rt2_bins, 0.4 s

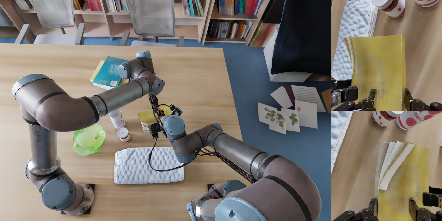R 361 -48 128, 46 17 -87, 82 29 49, 56. L 449 -12 123, -54 -20 -82, 77 28 -57, 47. Camera -88 -49 1037, 50 -2 -86, 0 -100 2

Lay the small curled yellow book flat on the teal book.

0 132 131 128 128 128 128 96 131 131 128 128 128 128 120
